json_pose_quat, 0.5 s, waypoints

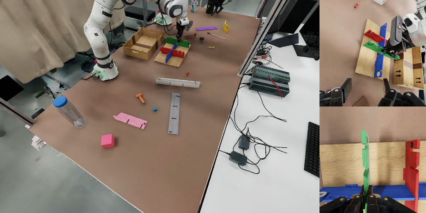R 373 66 115, 0 1 -100, 7 -100 -1, 7. L 545 289 304, -42 -57 -71, -77 -19 61, 60. Camera 852 -1152 858, -30 50 -81, 88 48 -2
{"right": {"position": [0.373, 0.066, 0.115], "rotation": [0.004, -0.999, -0.037, 0.000], "gripper": 0.007}, "left": {"position": [0.545, 0.289, 0.304], "rotation": [0.383, 0.773, -0.506, -0.019], "gripper": 0.060}}

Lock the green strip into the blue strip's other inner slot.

{"right": {"position": [0.374, 0.067, 0.102], "rotation": [0.007, -0.999, -0.036, -0.001], "gripper": 0.000}}
